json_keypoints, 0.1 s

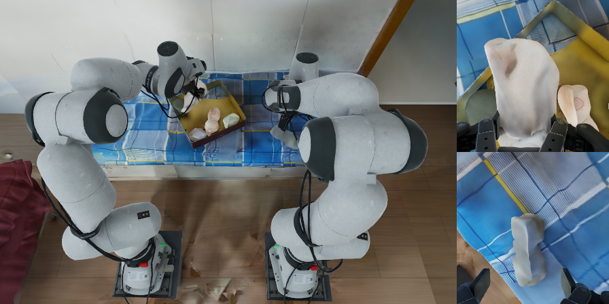R 496 -279 284, -1 -2 -100, 80 -60 0, 86. L 632 134 286, 24 -10 -97, -36 -93 1, 55. Camera -163 -43 1238, 48 1 -88, 2 -100 -1
{"right": {"points": [497.5, -276.5, 404.3, 453.4, -246.7, 284.3, 538.3, -310.7, 284.3]}, "left": {"points": [603.5, 146.9, 402.2, 618.8, 99.7, 286.8, 645.7, 169.2, 286.0]}}

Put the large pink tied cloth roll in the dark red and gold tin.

{"right": {"points": [491.5, -278.6, 410.1, 449.0, -247.4, 290.1, 533.8, -310.2, 290.1]}, "left": {"points": [584.8, 141.5, 408.2, 606.9, 114.1, 292.2, 620.7, 146.3, 292.4]}}
